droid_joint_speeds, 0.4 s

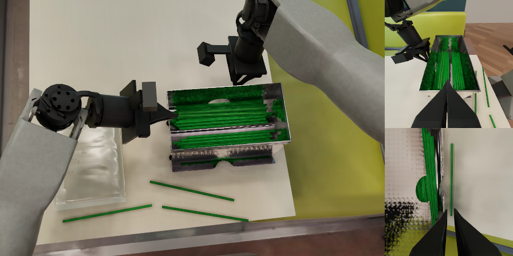R joints -51 -23 66 61 18 -33 86, 624 -79 69, -26 13 -96, 97 0 -26, 14. L joints 14 35 -26 -95 10 11 69, 519 80 171, 0 -88 -47, -100 1 -2, 0. Camera 305 96 844, 27 -8 -96, -10 -99 5

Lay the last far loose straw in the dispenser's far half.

[-0.06, 0.03, 0.17, -0.12, -0.16, 0.05, -0.08, 0.83, 0.00, 0.00, 0.00, 0.00, 0.00, 0.00, 0.00, 1.00]
